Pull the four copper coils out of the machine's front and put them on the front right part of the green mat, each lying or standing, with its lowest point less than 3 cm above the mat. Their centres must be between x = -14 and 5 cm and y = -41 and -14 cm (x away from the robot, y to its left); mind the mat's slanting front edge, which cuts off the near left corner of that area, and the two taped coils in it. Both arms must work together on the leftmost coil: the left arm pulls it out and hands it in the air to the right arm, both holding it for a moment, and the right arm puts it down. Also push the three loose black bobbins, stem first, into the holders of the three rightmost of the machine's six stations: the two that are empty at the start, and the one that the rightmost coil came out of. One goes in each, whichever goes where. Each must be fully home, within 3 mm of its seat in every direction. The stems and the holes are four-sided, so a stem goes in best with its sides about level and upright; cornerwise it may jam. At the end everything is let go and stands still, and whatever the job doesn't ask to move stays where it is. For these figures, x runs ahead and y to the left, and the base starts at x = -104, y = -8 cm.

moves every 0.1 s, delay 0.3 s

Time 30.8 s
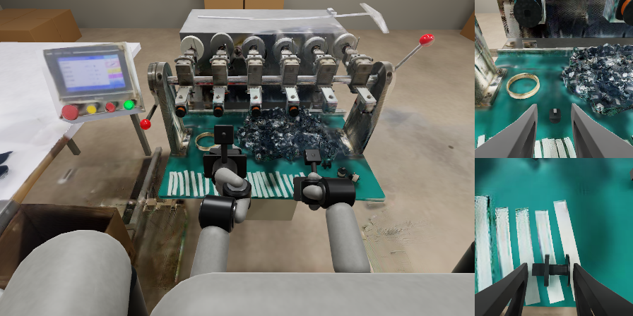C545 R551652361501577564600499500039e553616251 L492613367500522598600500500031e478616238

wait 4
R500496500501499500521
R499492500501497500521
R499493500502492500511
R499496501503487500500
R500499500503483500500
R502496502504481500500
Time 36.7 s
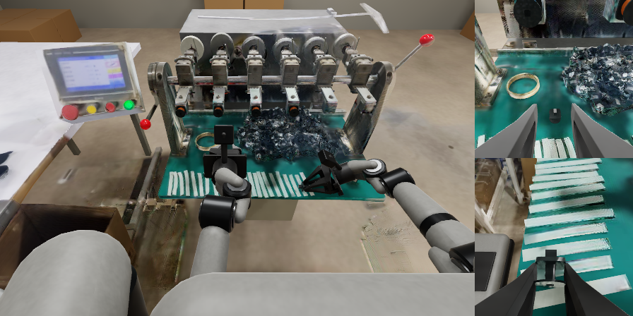C545 R551652361415553499499500600024e590592277 L492613367500522598600500500031e478616238

hold
R500492500
R500485500
R504475501500504499500
R508471501500507499500
R513477500500512499500e528488478
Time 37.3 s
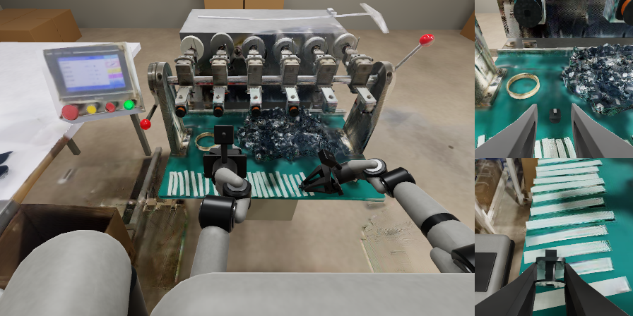C545 R550649361415553499499500600024e593591275 L492613367500522598600500500031e478616238

R516487498499516499500e525490475
R518489498498518498500
R517487499498519499500
R517485500499520499500
R518485501499520499500
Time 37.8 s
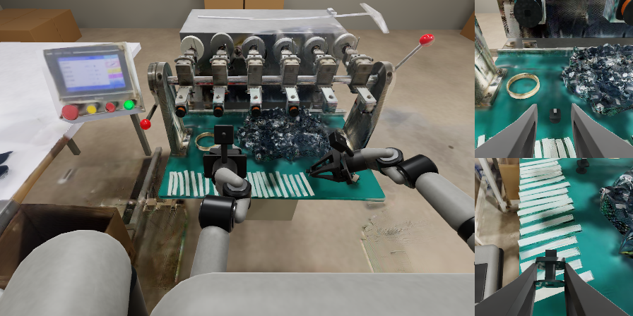C545 R555636364417553517519498598024e603587267 L492613367500522598600500500031e478616238

R516486500499519499500
R516486500499519499500
R515485500499519499500
R515486500499519500500
R514485500499519500500
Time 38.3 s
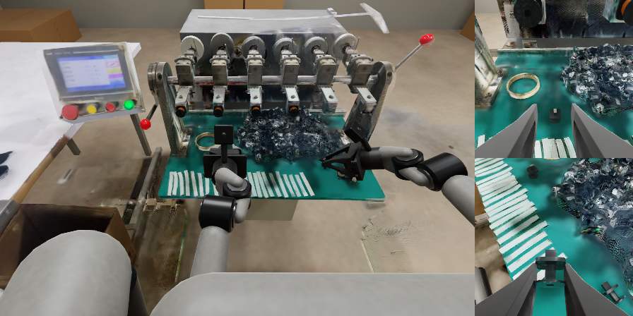C545 R563626366428553545553499585024e609585256 L492613367500522598600500500031e478616238

R514485500499519500500
R513483501500519500500
R513483502500520500500
R513483502499520500500
R513481502500519501500
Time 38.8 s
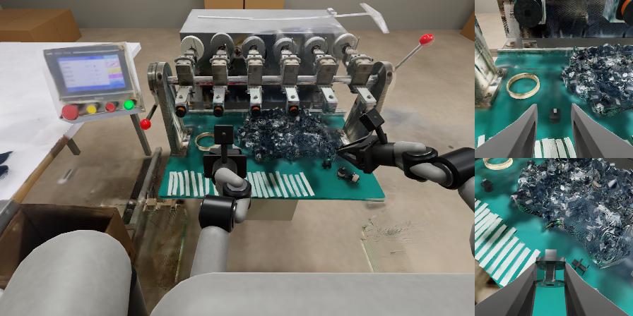C545 R572617368449554567579499561024e609588249 L492613367500522598600500500031e478616238

R514479503501519501500
R515479503501520500500
R513477504501519500500
R513476505501519501500e474517519
R513478511501515501500
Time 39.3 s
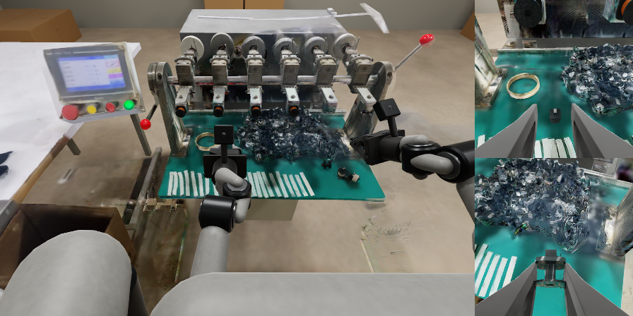C545 R581609368480556581597499525024e600597251 L492613367500522598600500500031e478616238

R511481517501511501500
R507489515501506501500
R504496509e486505512
R504499507e487505509
R502499507
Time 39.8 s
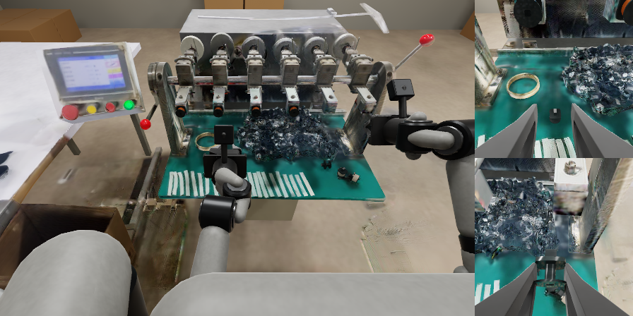C545 R586599374498554584600500502024e591602259 L492613367500522598600500500031e478616238

R503500506
R501499504
hold
hold
hold
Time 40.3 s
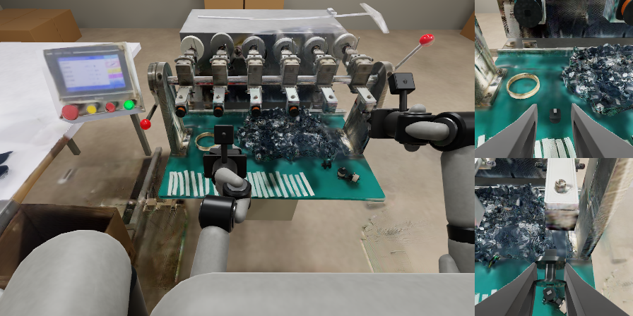C545 R588599376499554584600500501024e588602263 L492613367500522598600500500031e478616238

hold
hold
hold
R501500502
R501499503502501500500
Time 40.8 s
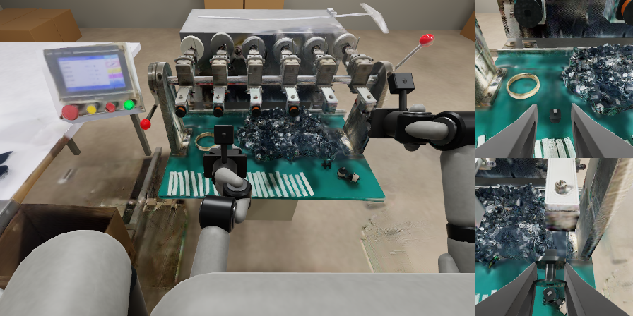C545 R588599376499554584600500502024e588602263 L492613367500522598600500500031e478616238

R501497504
R501497505
R503498505
R503496505e493501506
R501495505e492502507
R500495505
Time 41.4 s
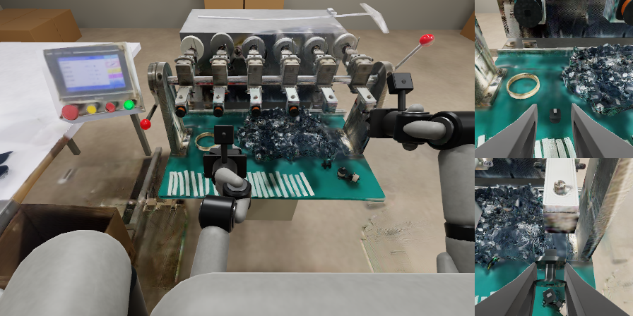C545 R588600378499554584600500501024e588602264 L492613367500522598600500500031e478616238

R502495505
R502497504
R501498503
R501498503
R501498503
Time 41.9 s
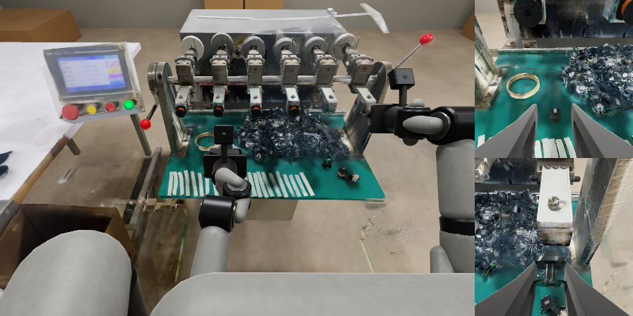C545 R589598380499553585600500501024e586602266 L492613367500522598600500500031e478616238

R501498503
R501498502
hold
hold
hold
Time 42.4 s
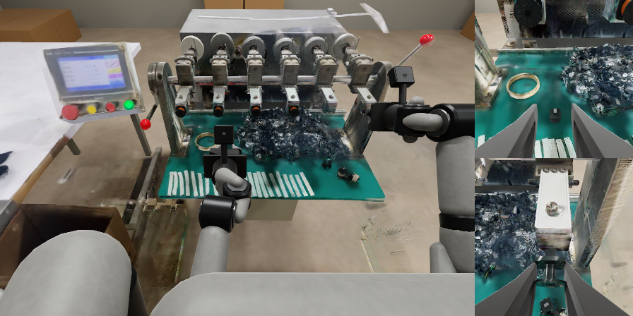C545 R589598381499553585600500501024e586601267 L492613367500522598600500500031e478616238

hold
R501498501
R501498502
R501497502
R501498502
R501497503
R501498503
R500498503
R499499503
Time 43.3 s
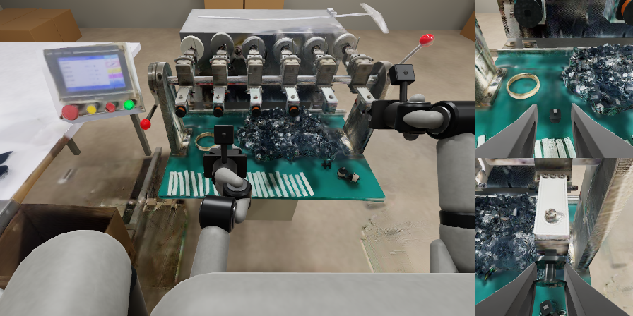C545 R590596382499553585600501501024e587601268 L492613367500522598600500500031e478616238

R499499503
R500500503
R502500502
R502499502
R502499501e496502502
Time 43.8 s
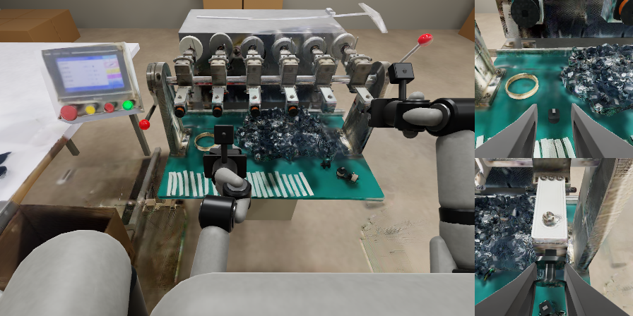C545 R589596383499553585600501501024e587600269 L492613367500522598600500500031e478616238

R502499501
hold
R501498499
hold
R502499500
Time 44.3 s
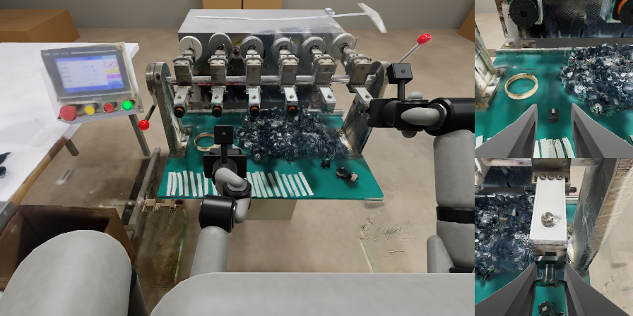C545 R589597384498553585600500501024e586600270 L492613367500522598600500500031e478616238

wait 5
R501499503
R500499505
R499499506
R498499506
R498499505
R498498503
